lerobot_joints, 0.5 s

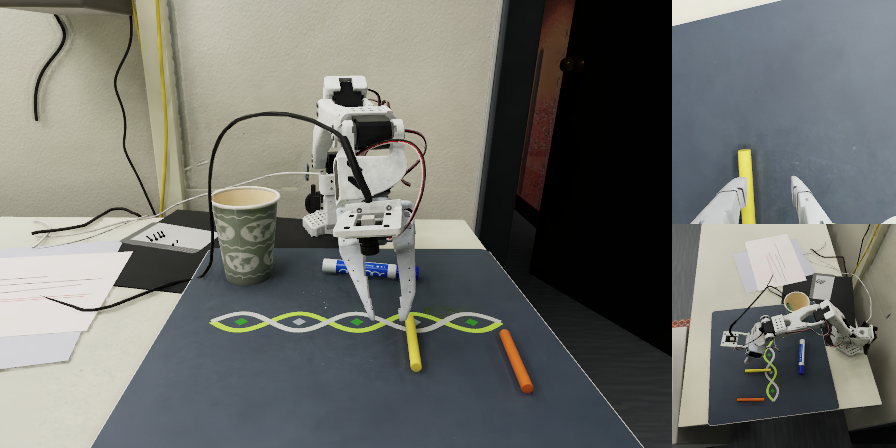R joints -19 34 -29 57 77, 305 108 59, 44 16 -88, 7 -99 -15, 18. Camera 662 124 266, -92 -17 -35, -19 98 1
{"j1.pos": -18.6, "j2.pos": 33.9, "j3.pos": -28.7, "j4.pos": 57.4, "j5.pos": 76.6, "grip.pos": 15}

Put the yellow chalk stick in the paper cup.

{"j1.pos": -21.5, "j2.pos": 46.5, "j3.pos": -48.1, "j4.pos": 67.1, "j5.pos": 76.3, "grip.pos": 16}
